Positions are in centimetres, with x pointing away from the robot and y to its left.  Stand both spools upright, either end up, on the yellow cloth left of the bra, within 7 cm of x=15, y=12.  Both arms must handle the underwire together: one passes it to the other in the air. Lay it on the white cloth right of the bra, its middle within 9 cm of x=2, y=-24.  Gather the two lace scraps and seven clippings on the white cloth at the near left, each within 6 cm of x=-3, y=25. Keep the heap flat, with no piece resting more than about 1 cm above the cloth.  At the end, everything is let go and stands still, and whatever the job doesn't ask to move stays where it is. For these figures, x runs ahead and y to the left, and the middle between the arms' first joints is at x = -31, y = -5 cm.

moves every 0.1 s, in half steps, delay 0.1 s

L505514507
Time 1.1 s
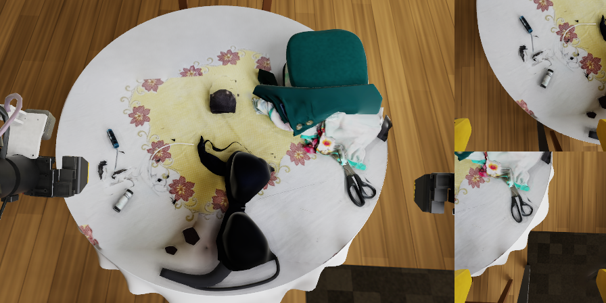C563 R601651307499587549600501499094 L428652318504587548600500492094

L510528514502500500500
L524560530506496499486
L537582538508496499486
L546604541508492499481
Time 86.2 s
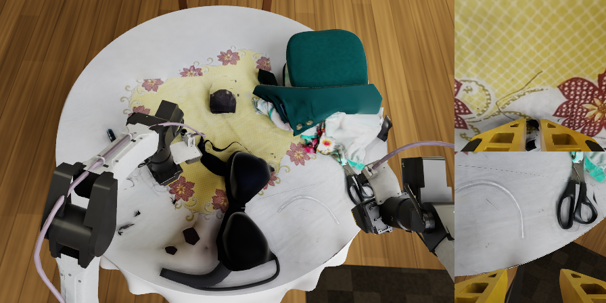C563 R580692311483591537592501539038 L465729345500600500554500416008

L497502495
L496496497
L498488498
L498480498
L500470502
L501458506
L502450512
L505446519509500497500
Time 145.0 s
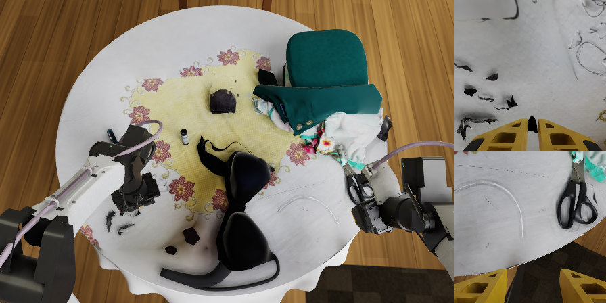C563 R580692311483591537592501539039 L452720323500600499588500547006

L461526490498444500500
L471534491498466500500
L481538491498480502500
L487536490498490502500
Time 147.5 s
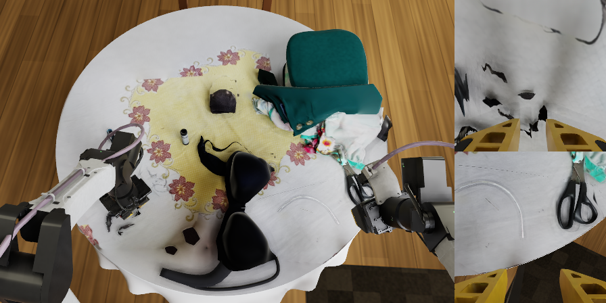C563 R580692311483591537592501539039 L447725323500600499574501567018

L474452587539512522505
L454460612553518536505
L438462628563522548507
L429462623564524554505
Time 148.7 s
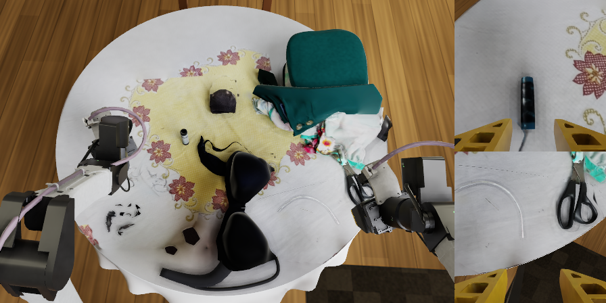C563 R580692311483591537592501539039 L429716368469564570590497543030

L490498498498500510500
L492498499499498508500
L492496499499498506500
L494496499
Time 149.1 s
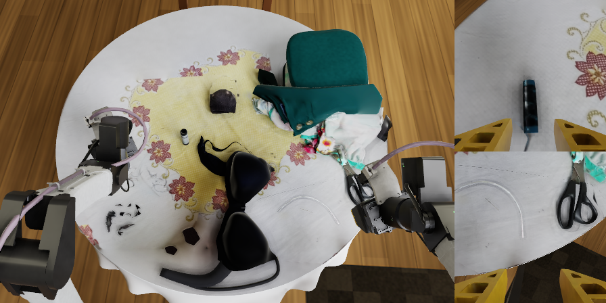C563 R580692311483591537592501539039 L429716368468564570590499543030

L496498501
L496498501
hold
hold
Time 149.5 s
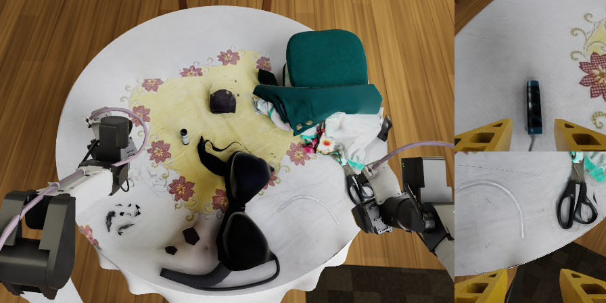C563 R580692311483591537592501539039 L428716368466563570590501543030

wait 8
L502496502
hold
L502496502
L502496502
L502496502
L502496502
L502496502
hold
hold
hold
hold
L494516513502496500500
L484530528502492500500
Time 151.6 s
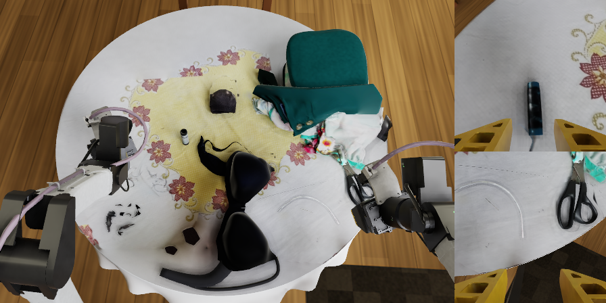C563 R580692311483591537592501539039 L428716368466563570590501543030

L479548531500490500500
L476554525500490500500
L484542514502492498500
L491532507502494498500
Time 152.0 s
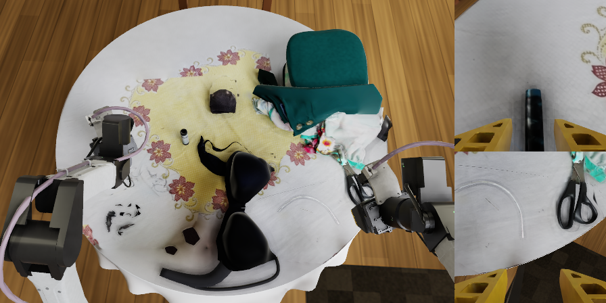C563 R580692311483591537592501539039 L426724373464564568589502546030

L495520503
L495516503
L495510503
L496508501
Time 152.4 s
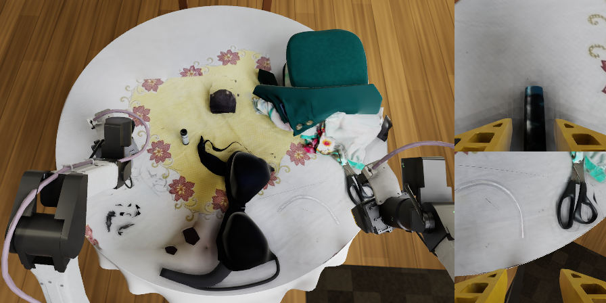C563 R580692311483591537592501539039 L426727373464564568589501546030

L496504501504498501495
L496502501504498501495
L494504499502498500492
L494508497500498500492
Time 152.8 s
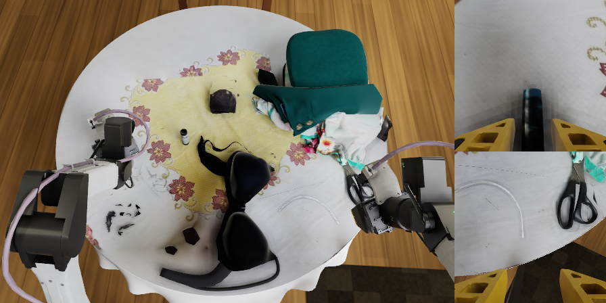C563 R580692311483591537592501539039 L426727374464563569589500547023

L495506495500498500492
L497506495500498500492
L497504495500498500492
L499506494498498500494
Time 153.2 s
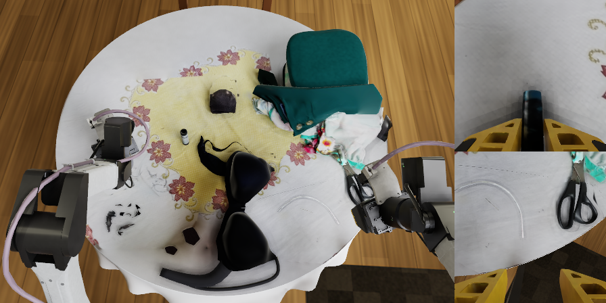C563 R580692311483591537592501539039 L425727374463562569588500547014

L499506494498500500495
L499506494498500500495
L501500496498500500506
L500494498
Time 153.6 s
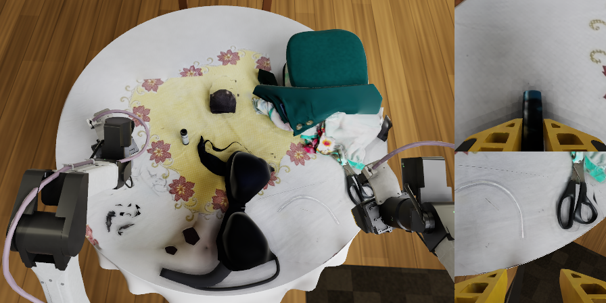C563 R580692311483591537592501539039 L425727374463562569588500548014

L500482498
L500470498
L500456500
L502442502
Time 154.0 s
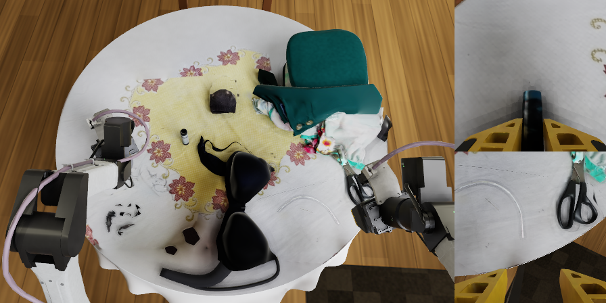C563 R580692311483591537592501539039 L425727373462564567588502548014

L501436508
L502428514508500499500
L503430521512502498500
L505432523514502498500
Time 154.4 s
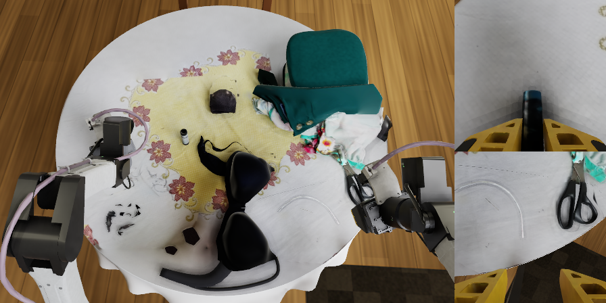C563 R580692311483591537592501539039 L425726370462567564588504548014

L504434525516502498500
L505438523514502498500
L505438523514502498500
L505438523514502498500
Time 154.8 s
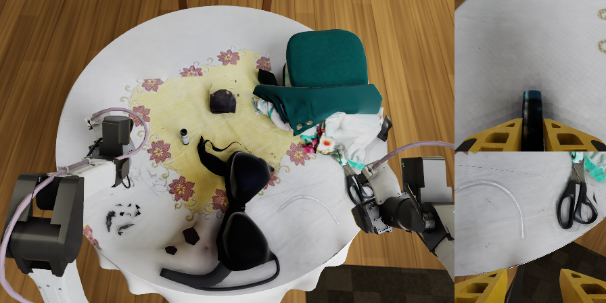C563 R580692311483591537592501539039 L425725371462566564588504548014

L505446521512502498500
L504468513508502499500
L504494503
L502508498
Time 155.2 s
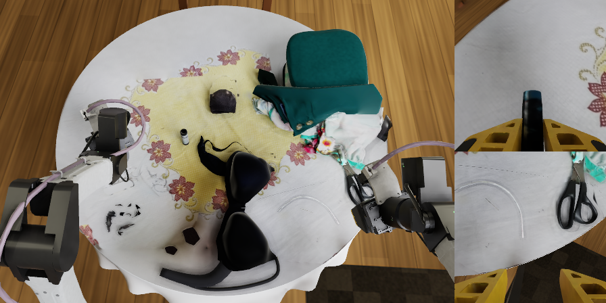C563 R580692311483591537592501539039 L425717374463562569588500548014

L502508498
L502508498
L502508498
L502508498
L500508498
L500506498
L500506498
L500506498
L500506498
L500506498
L500506498
L500506498
L500506498
L500506498
L500506498
L507504495495496493500
L513502492490492486500
L536492491484480469500
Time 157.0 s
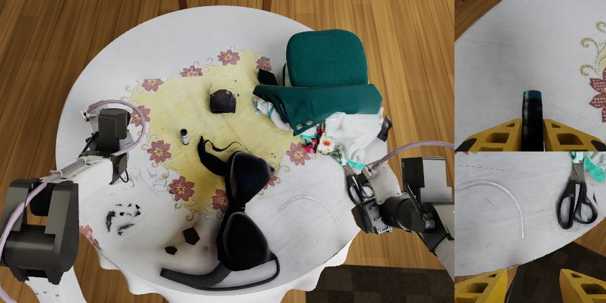C563 R580692311483591537592501539039 L425720370463570561587503549014

L555470500487470453500
L570460503489460440500
L585462501488454431500
L591472498485450429500
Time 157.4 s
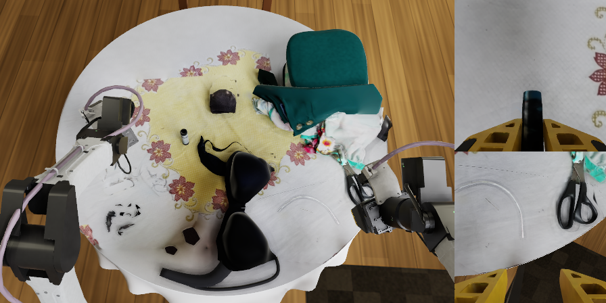C563 R580692311483591537592501539039 L432715367471584545578494562014

L594484494481448426500
L597494491479446426500
L597496489475446425500
L604500484473448425500
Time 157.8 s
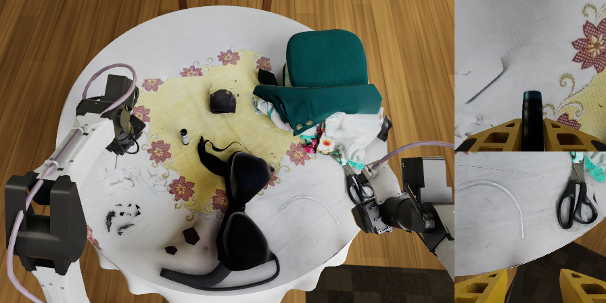C563 R580692311483591537592501539039 L445713363496597524552481584014

L608502480471448423500
L611508473467450424500
L612510469463450424500
L612512467461452425500
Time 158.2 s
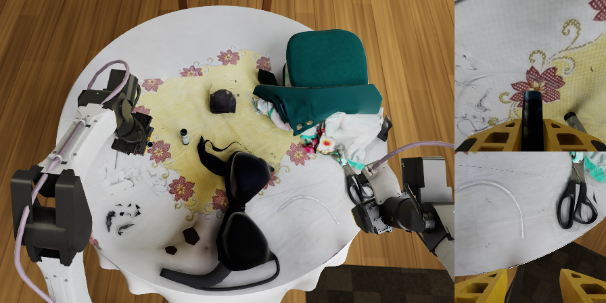C563 R580692311483591537592501539039 L458714359526596513523481595014

L611514464461452425500
L597518460462460433500
L588518457460466441500
L570508464468474457500
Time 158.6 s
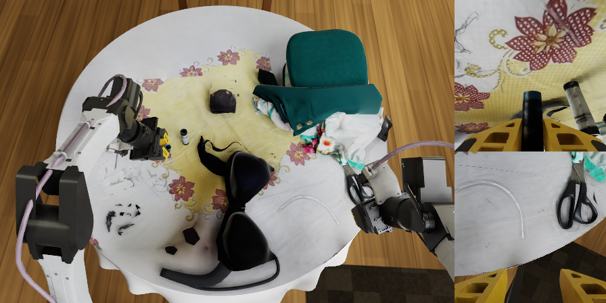C563 R580692311483591537592501539039 L469716356550586508501490599014

L555504472475482468500
L539512482481488479500
L530518490488492486500
L522530489489496490500
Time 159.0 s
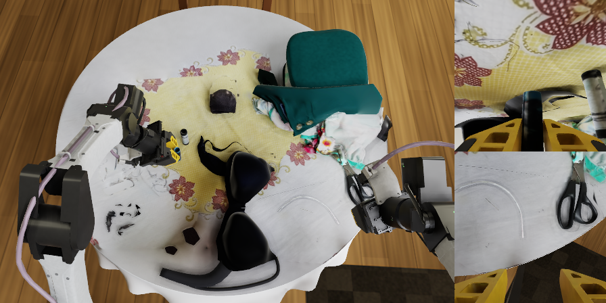C563 R580692311483591537592501539039 L474716355559581508493496600014

L519538485489498494500
L517540484487500494500
L516534486488500496500
L518528489490500497500
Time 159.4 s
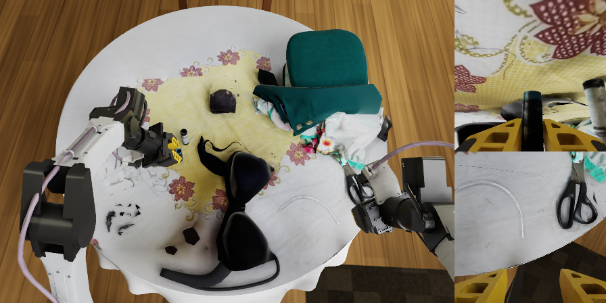C563 R580692311483591537592501539039 L474720355560580506493498600014

L518522491493500495500
L516518488493500495500
L516518486490500497500
L514518486490500497500
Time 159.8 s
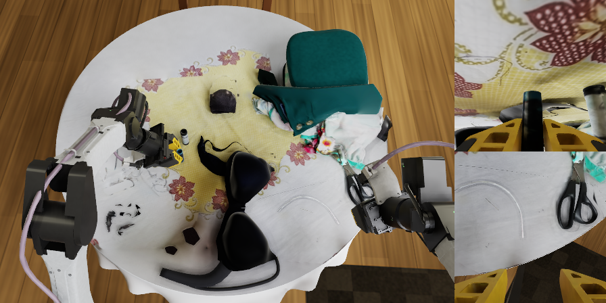C563 R580692311483591537592501539039 L475721356560580507493497600014

L514518486490500497500
L514516486490500497500
L512512488492500497500
L507506491
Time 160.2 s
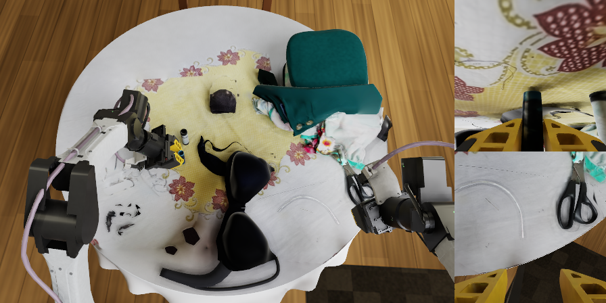C563 R580692311483591537592501539039 L476723355561579504493500600014

L505504495
hold
hold
hold
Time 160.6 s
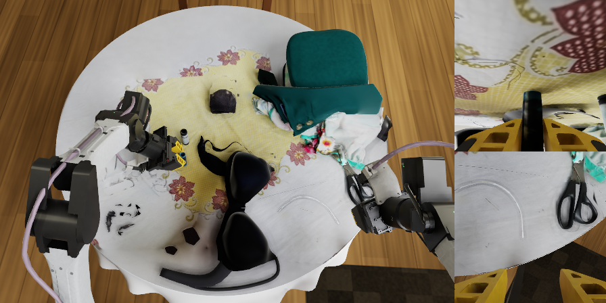C563 R580692311483591537592501539039 L477723354561579504492501600014

hold
L500504500
L498506500
L500508500
L500508500
L498508500
L498508500
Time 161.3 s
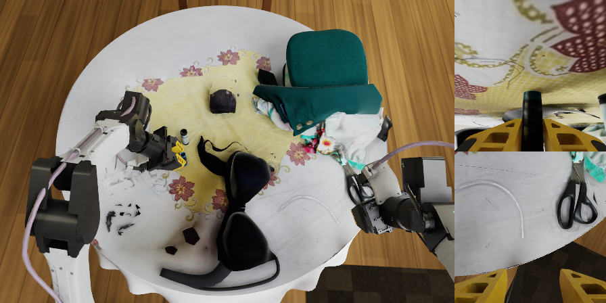C563 R580692311483591537592501539039 L477723354562578504493501600014

L498508500
L498508500
L498508500
L496508497
L496506497
L498506498
L498502500
L498498500
L498498500500498502530
L498498500500498502530
L498494502502500502516
L499480508
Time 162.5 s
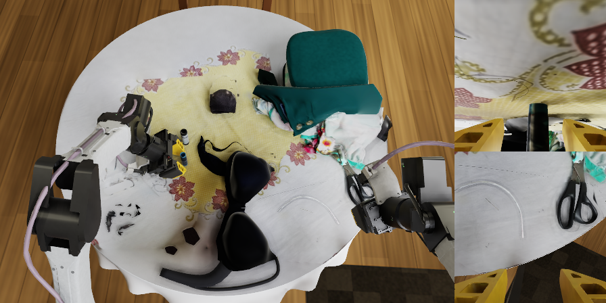C563 R580692311483591537592501539039 L477726353561579502493504600043

L500476510506500499500
L500476510506500499500
L489472508506500499500
L474468508506500499500
L458460510507500497500
L446450510509500497500
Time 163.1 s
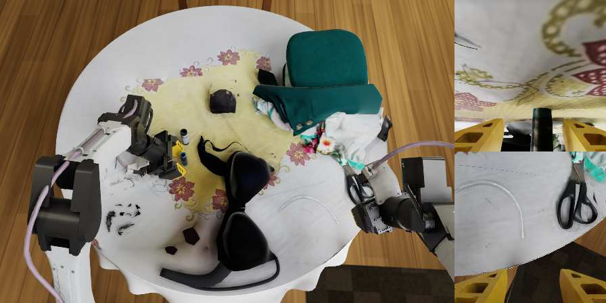C563 R580692311483591537592501539039 L474726351560580499493507600043

L433418514514502498500
L433388512516506498500
L442372507526526516500
L447374504536546532500
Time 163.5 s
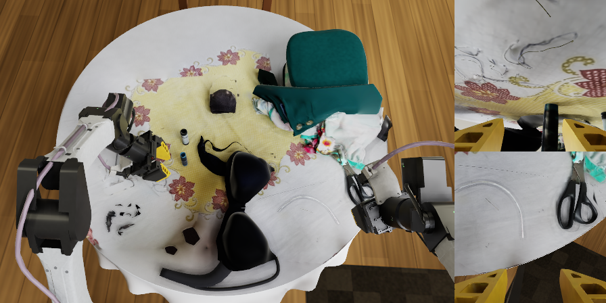C563 R580692311483591537592501539039 L464715348556582494497510599043

L446386494538560544500
L439398487537568550500
L440404481537570552500
L443406479534570554500
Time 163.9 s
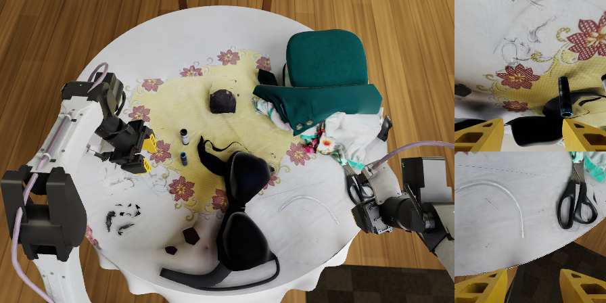C563 R580692311483591537592501539039 L457702344534593488526503597043

L448414484531562547500
L451422488528552541500
L460440494523540532500
L466450495518530525500
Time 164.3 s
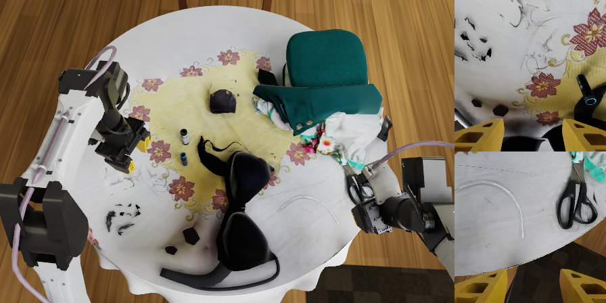C563 R580692311483591537592501539039 L452694341515598490547502588043

L478458499514518516500
L484462502513512510500
L489464504513508506500
L493466503512506504500
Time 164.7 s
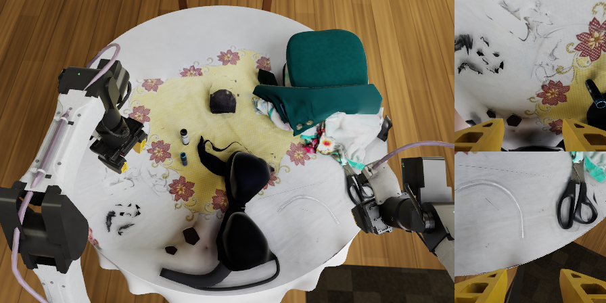C563 R580692311483591537592501539039 L450693341509599490552504585043

L495466503512504502500
L495466503512504502500
L496470501510504502500
L498480500506502501500
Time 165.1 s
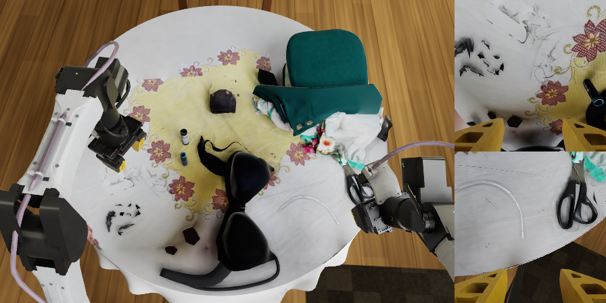C563 R580692311483591537592501539039 L450690341508600494553501585043

L498494500
hold
L500504500
L500504500
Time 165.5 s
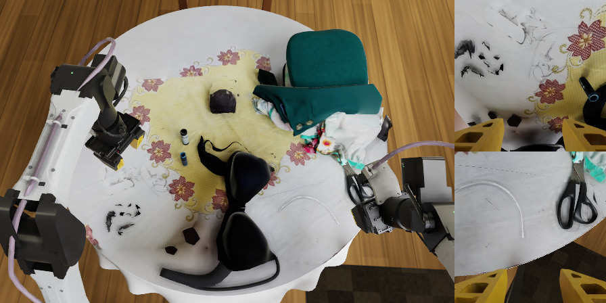C563 R580692311483591537592501539039 L449689341508600496554500584043

L500504500
L500504500
L500504500
L500504500
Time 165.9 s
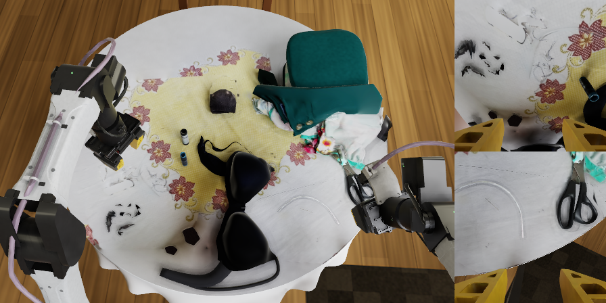C563 R580692311483591537592501539039 L449689341508600495554500584043

L500504500
L500504500
L500504500
L500504500
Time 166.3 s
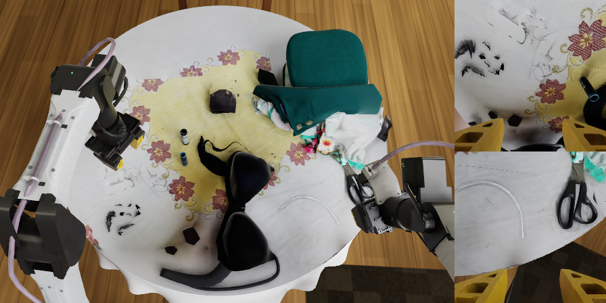C563 R580692311483591537592501539039 L449689341508600495554500584043

L500504500
L500504500
L500504500
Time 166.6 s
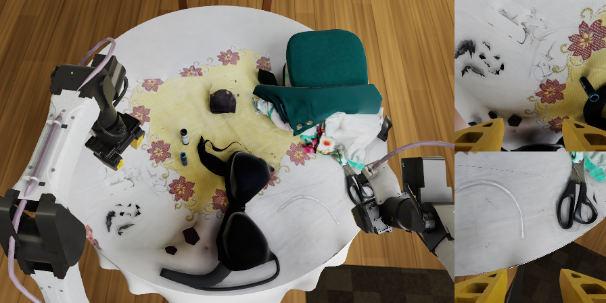C563 R580692311483591537592501539039 L449689341508600495554500584043

hold
hold
hold
hold
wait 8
done
